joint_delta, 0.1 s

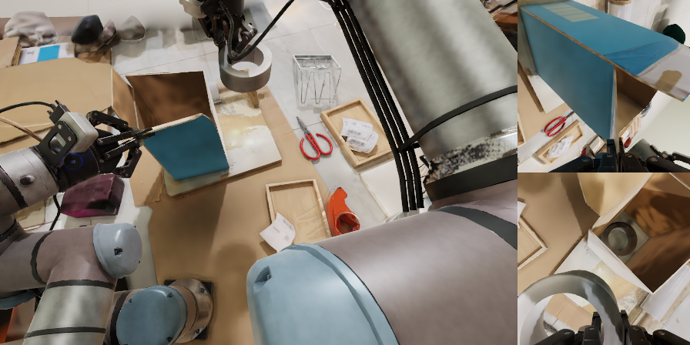R joints 107 -78 70 -88 -86 47, 534 98 388, 7 9 -99, 49 86 12, 21. L joints 99 -131 143 -155 -126 78, 335 246 365, 73 -49 -48, 65 28 70, 3. Camera 72 -1 760, 42 4 -91, 4 -100 -3

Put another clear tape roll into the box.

R600550434513506498479 L500500500500500500497
